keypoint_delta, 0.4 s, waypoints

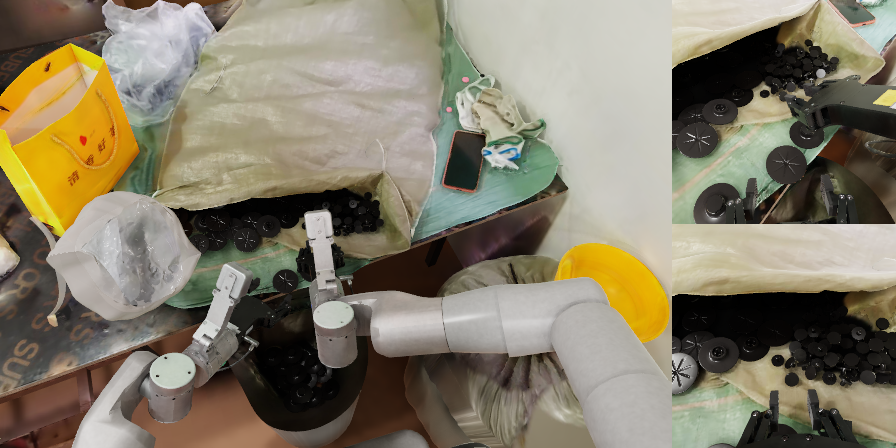R -36 826 423, -14 51 85, 99 0 16, 27. L -122 823 324, 43 50 75, 87 -1 -49, 62. Camera 876, 0 87 50, 100 0 0

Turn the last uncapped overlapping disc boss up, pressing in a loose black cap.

R494511541496522484505523486 L521518536502500499495498503
